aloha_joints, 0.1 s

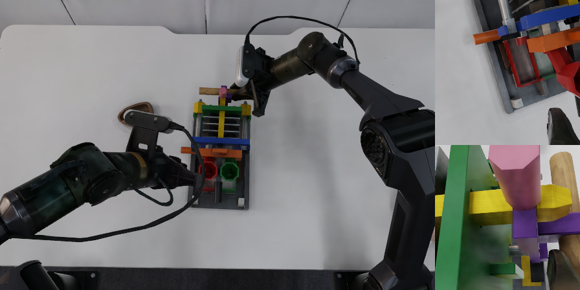R joints 16 125 -94 46 54 -96, 432 -48 138, 6 66 -75, 100 -7 1, 17. L joints -47 73 -49 -1 40 -31, 213 77 234, 33 -37 -87, -32 -91 27, 21. Camera -1 1 858, 38 0 -92, -1 -100 0
[-0.825, 1.273, -0.859, -0.012, 0.701, -0.535, 0.21, 0.276, 2.181, -1.636, 0.806, 0.949, -1.676, 0.17]

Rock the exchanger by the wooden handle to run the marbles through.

[-0.825, 1.273, -0.859, -0.012, 0.701, -0.535, 0.21, 0.306, 2.045, -1.512, 0.796, 0.952, -1.640, 0.00]
